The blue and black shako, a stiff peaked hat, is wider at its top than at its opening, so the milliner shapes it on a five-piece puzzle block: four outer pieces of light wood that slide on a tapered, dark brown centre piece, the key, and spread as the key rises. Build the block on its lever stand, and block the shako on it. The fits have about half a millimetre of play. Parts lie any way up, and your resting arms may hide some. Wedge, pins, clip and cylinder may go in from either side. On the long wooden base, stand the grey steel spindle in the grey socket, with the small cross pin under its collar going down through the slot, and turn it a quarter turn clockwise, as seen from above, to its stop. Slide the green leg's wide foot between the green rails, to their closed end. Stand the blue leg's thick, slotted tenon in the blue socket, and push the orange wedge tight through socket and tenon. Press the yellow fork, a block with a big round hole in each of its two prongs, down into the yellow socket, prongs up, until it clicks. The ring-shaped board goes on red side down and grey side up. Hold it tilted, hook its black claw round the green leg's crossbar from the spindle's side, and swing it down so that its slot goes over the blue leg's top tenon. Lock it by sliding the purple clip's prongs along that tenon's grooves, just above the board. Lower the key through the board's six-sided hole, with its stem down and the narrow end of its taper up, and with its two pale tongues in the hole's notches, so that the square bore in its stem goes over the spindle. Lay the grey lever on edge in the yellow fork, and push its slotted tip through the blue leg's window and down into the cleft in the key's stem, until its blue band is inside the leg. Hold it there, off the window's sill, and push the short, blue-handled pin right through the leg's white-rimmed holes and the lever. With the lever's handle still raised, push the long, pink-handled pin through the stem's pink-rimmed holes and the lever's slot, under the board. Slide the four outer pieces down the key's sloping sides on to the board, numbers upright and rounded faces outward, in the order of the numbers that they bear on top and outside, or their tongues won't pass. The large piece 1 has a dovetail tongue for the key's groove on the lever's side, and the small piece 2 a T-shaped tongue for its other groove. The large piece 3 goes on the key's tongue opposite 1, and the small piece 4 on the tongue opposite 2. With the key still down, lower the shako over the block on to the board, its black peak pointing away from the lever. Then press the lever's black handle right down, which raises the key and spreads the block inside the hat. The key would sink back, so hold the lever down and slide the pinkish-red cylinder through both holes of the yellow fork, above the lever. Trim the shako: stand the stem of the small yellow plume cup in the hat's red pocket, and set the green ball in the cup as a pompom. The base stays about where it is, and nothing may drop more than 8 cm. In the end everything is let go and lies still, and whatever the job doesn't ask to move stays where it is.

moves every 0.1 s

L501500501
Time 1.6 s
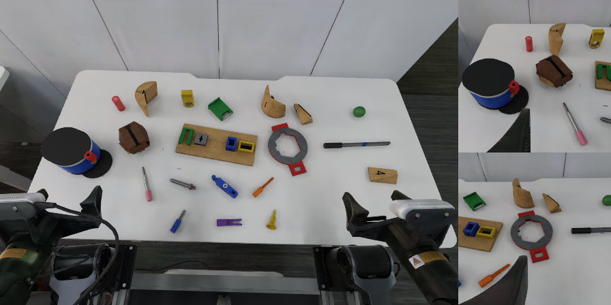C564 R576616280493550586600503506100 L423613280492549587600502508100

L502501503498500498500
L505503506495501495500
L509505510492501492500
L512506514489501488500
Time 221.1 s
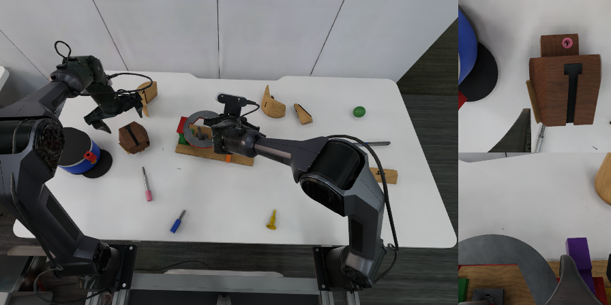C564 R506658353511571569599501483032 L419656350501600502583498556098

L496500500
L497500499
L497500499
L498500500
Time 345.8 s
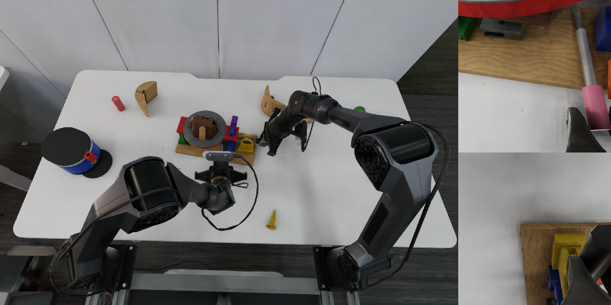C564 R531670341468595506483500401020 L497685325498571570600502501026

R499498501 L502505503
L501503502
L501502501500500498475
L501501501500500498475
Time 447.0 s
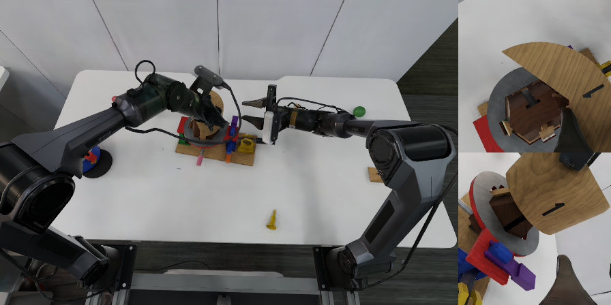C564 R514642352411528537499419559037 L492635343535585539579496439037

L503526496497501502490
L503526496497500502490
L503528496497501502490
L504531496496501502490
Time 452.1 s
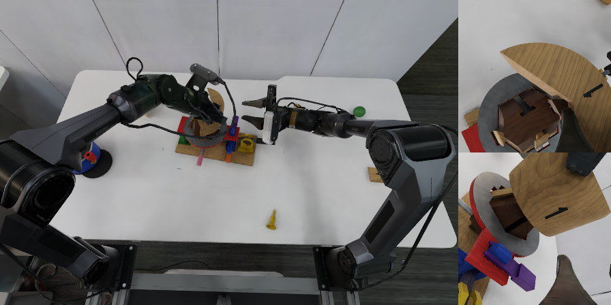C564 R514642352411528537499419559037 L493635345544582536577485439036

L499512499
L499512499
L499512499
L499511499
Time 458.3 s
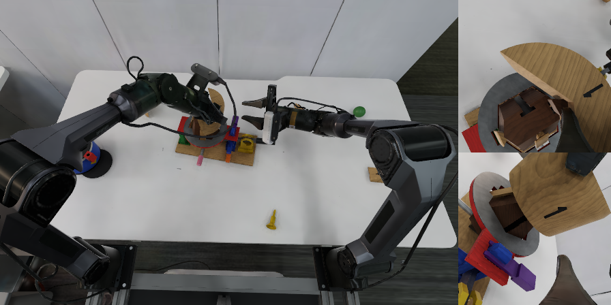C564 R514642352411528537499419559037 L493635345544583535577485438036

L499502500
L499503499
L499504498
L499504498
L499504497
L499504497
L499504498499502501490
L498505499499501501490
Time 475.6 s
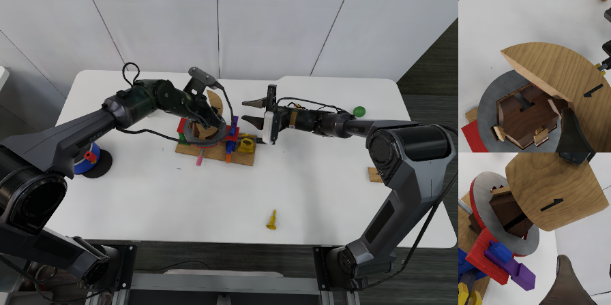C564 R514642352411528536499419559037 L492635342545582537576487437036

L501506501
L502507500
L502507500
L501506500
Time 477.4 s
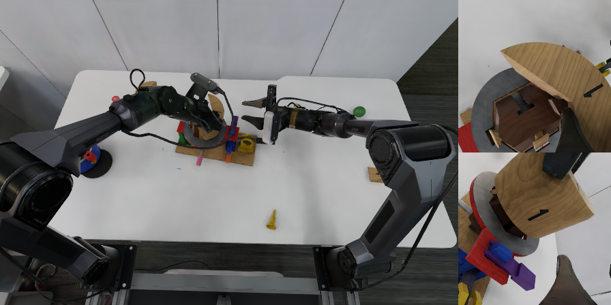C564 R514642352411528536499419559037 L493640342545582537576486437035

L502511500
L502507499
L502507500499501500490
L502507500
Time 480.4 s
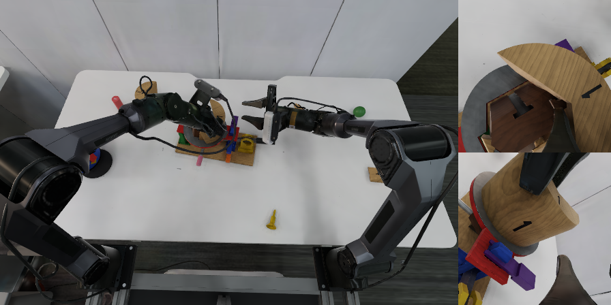C564 R514642352411528537499419559037 L494645342544582536576487436048

R507508516497508497500 L490481494501500499500
R513512526495514495500 L488480493
R518515533493519493500 L488481493501499499500
R522517535491522493500 L490490495
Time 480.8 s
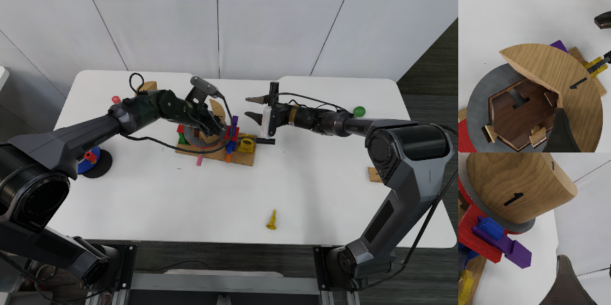C564 R517645359419535547503422563037 L492640340545582536575486436048

R524517534490523493500 L493495497
R526517532489523494500 L494498498
R528517530489523494500 L495498499
R529517527490523494500 L495498499
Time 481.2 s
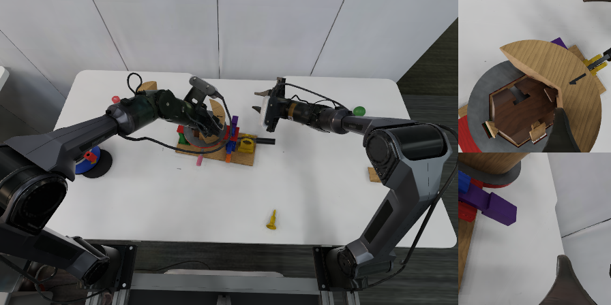C564 R526651369436547561513428569037 L492640340545582536575486436048

R530516525490523494500 L496497500
R531515523489523495524 L497497500
R531515521489523495524 L498498500
R532515518489523496512
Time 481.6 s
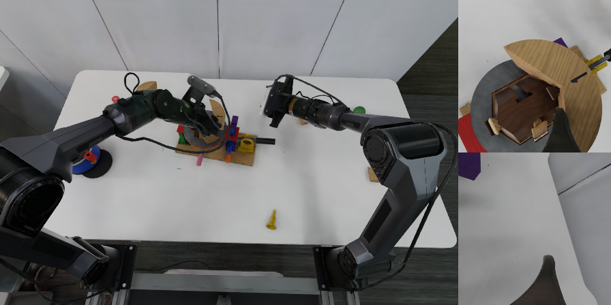C564 R535655376455557568525435571060 L491639340545582536576486436048

R532514516489523496500
R532514513489523496500
R532513511489524496500
R531513508489523495500
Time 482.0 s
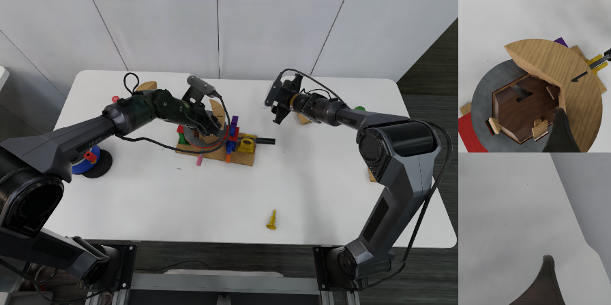C564 R545660381476567570539441570061 L491639340545582536576486436048

R530512505489523496500
R529512502489523496500
R529511500489523496500
R528511498488523495500
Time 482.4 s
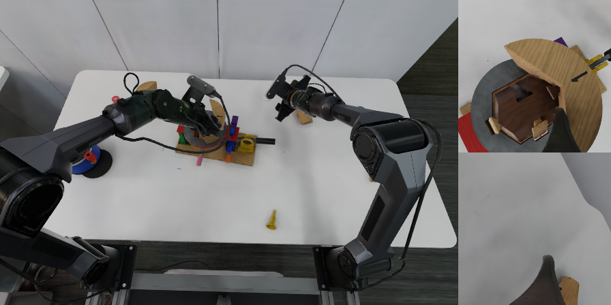C564 R554663382496576565553446565061 L491639340545582536576486436048

R527510495488523495500
R524510492488523496500
R522510490488523496500
R520509488487522496500
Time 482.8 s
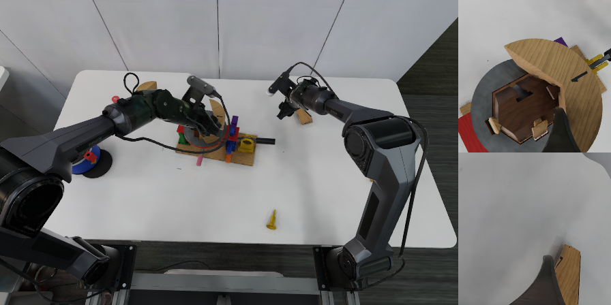C564 R561666380515583554566451557061 L491639340545582536576486436048

R518508487488521496500
R513506489491515497500
R510505490492514497500
R508504491492513497500
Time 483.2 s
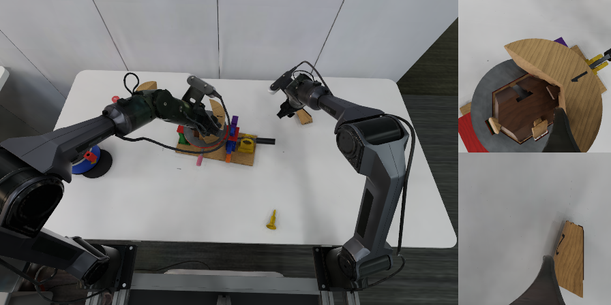C564 R564668378526587542573454550061 L491639340545582536576486436048

R507503491493512497500
R507504490493512497500
R508504491493512497500
R508503493494510497500
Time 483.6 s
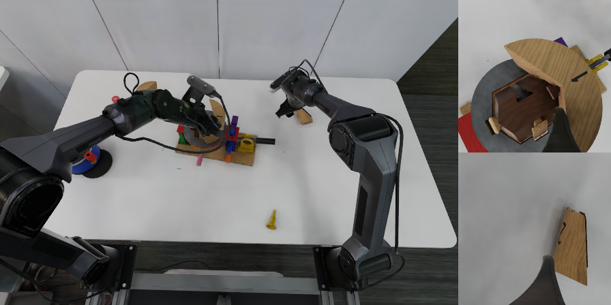C564 R566669377533588533578454544061 L491639340545582536576486436048

R507502496496508498500
R506501497497505498500
R504500497498504499500
R504500497
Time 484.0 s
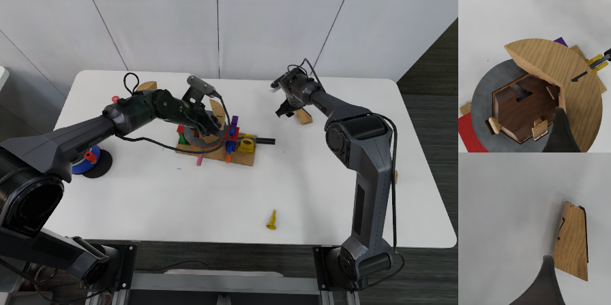C564 R567669376536589529579454541061 L491639340545582536576486436048

R503499497
R503499497
R503499497
R503500498
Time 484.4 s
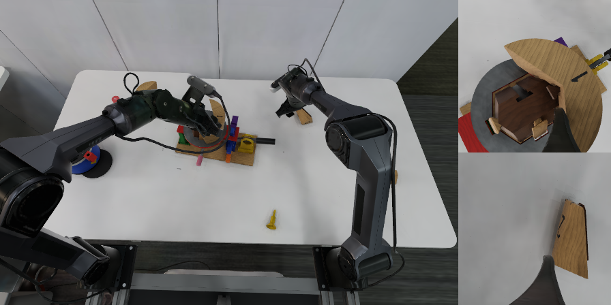C564 R567669376537589528579454541061 L491639340545582536576486436048

R502500499
hold
hold
R505510502
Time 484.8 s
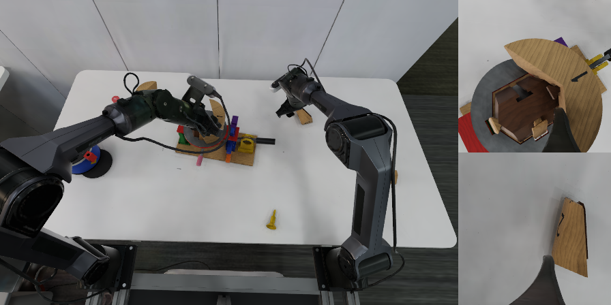C564 R567669376537589528579454540061 L491639340545582536576486436048

R509519505499500501500
R512525507
R514525509
R509517509
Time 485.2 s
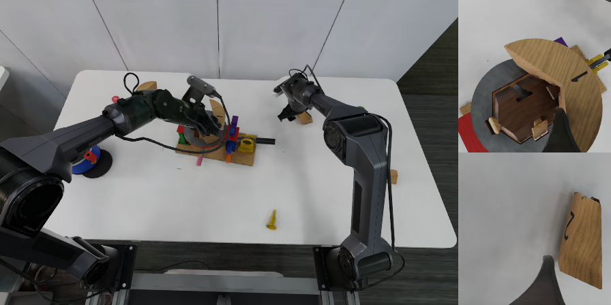C564 R571677376537590525580456540061 L491639340545582536576486436048

R506512509
R505510509
R505509509
R505507508
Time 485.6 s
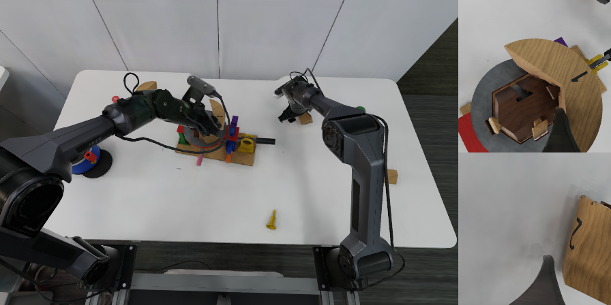C564 R572681377536590525581457540061 L491639340545582536576486436048

R505505507
R505505508
R504505508
R505505508502498500500
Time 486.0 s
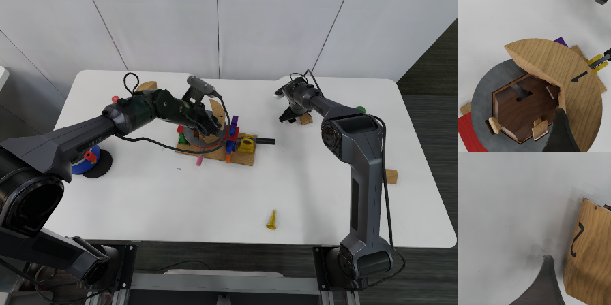C564 R573683378536590525581457539061 L491639340545582536576486436048

R505504508502498500500
R504502507502498500500
R503500506502498499500
R502499505502497499460
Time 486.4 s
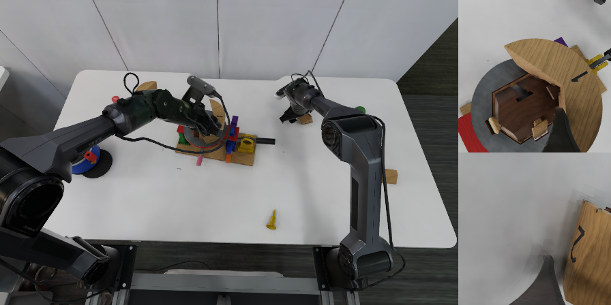C564 R574684379536590525581457539054 L491639340545582536576486436048

R501499505502497499460
R501499504501498499460
R500501503501498500463
R500500502501499500463
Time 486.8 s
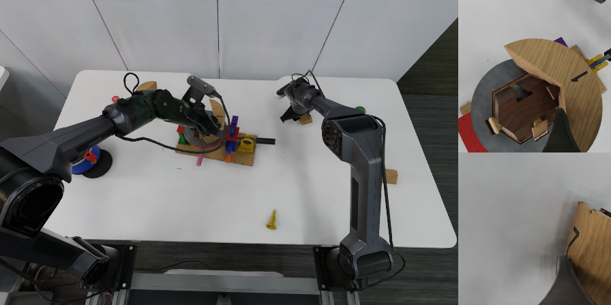C564 R575684380536589526581456539038 L491639340545582536576486436048

R500500502501499500463
hold
hold
hold
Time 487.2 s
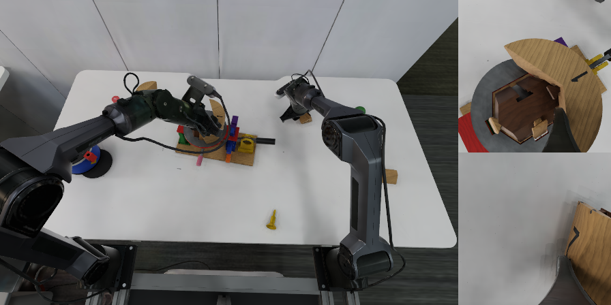C564 R574684380536589528580456540038 L491639340545582536576486436048

hold
R499491500 L498497504500499500500
R499482500 L496494509501497500500
R501475495499501501490 L495490512501496500500
R503468490498503502490 L495488514502495499500
R502466478495510506490 L495487513502495498500
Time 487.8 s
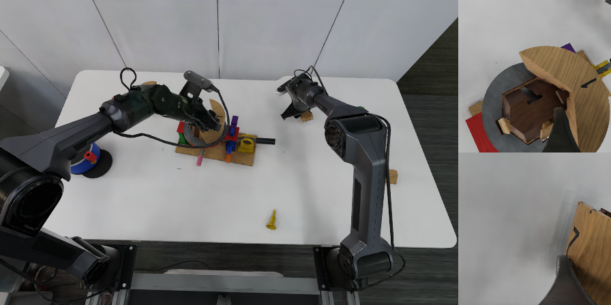C564 R574678379535590527581457539038 L489637343544581539579487440048

R500469466493514509490 L495487513502494498500
R500478470493513508490 L497489510502496498500
R495479468494514509490 L496485510502495498500
R490478466494516511490 L494481511503493497500
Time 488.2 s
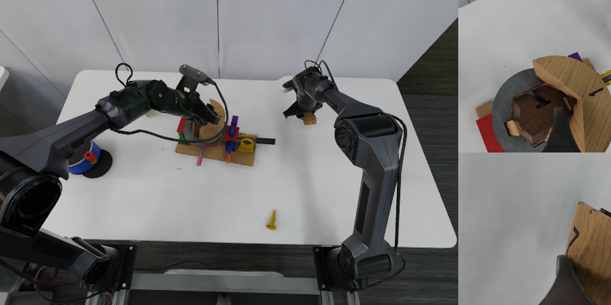C564 R573672370530594516589467531038 L487634346543580542582486444048

R491480472496514510490 L495482510502494497500
R486479472496515511490 L494478510502492495500
R482478469497516513490 L493474510502490494500
R485481473497514511490 L494478508502491495500
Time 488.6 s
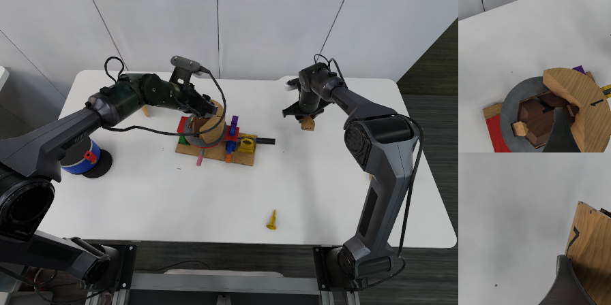C564 R569666362521597509596478517038 L485627348542577548586483452048

R481479473497514512490 L493470504503490492533
R477477472497515513490 L492463500503488489533
R479481475497513511490 L493467499502490490519
R477480476497514511490 L495468492501490488500
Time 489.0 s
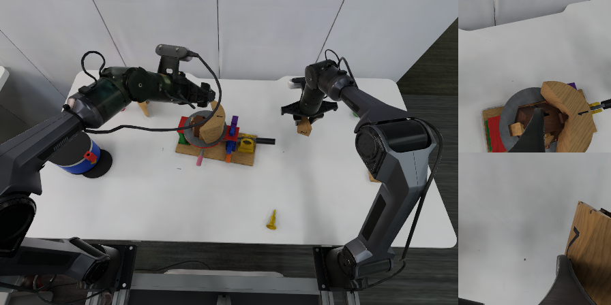C564 R564660355510599504599489502038 L483616348544571555589476461080

R473479475498514512490 L496469485500490487500
R474481477498513511490 L498472484499491487500
R472480478498513512490 L500473478499493485500
R471480479498513512490 L503475472498494484500
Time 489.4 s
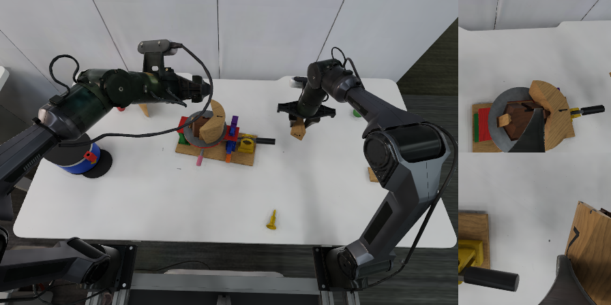C564 R558655349500600502599500488038 L481607342547566559588463470080

R472480479498513512490 L504477469498495484500
R471479479498513512490 L507480466498496484500
R471480479498513512490 L508484463497498484500
R471480478497513512490 L509488459496499484500
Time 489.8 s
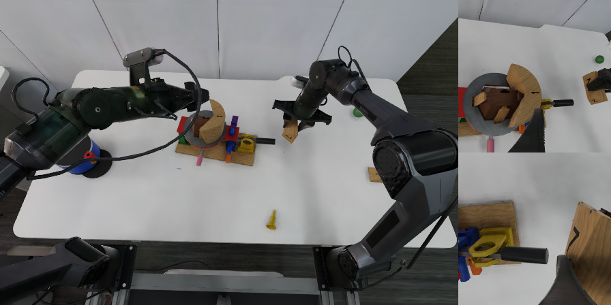C564 R550650343489599502596511473038 L481601330555559559582448475080

R469477478498515512490 L509493458496501484500
R468474479498516513490 L510498458496502485500
R471477482499514512490 L509500466497502488500
R469477482498515513490 L510504470498503491500
